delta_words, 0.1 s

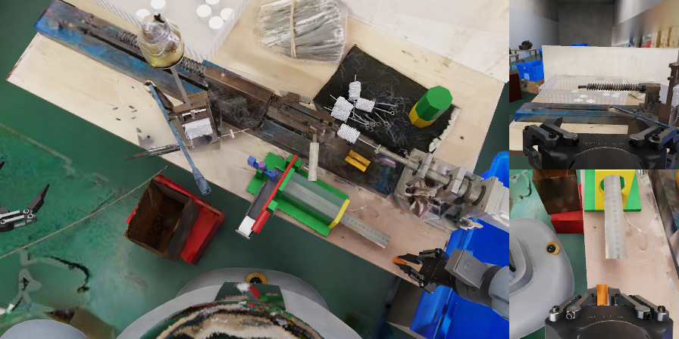R 332 1001 58, -38 89 23, 52 0 85, 15. L -449 815 219, 42 24 88, 90 0 -43, 103. Camera 1044, 0 96 27, 100 0 0

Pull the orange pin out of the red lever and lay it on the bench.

R left 1 down 8 away 1 tipaway 0 close 15
